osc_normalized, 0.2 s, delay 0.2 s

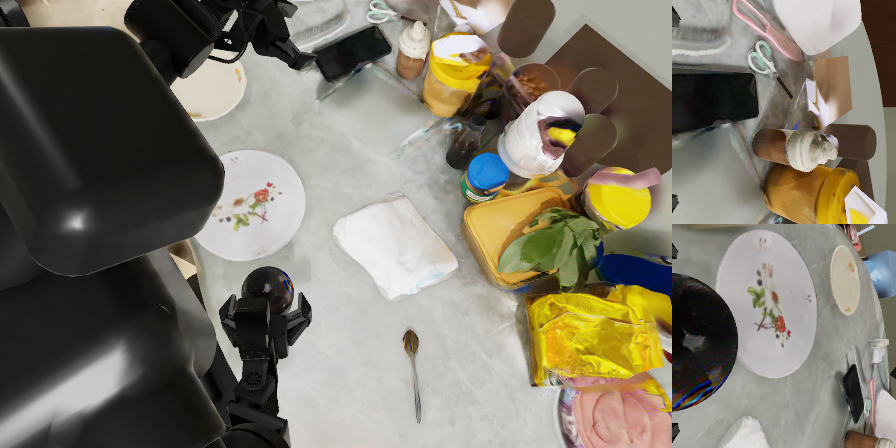R 123 -19 89, 45 68 -58, 84 -54 0, 107. L 455 347 132, 78 -19 -60, -25 -97 -1, 107. Camera 139 -203 978, 16 24 -96, 82 -57 0

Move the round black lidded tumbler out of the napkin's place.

[0.000, 0.000, 0.000, 0.004, 0.000, 0.001, -0.28, 0.000, 0.000, 0.000, 0.000, 0.000, 0.000, -1.00]
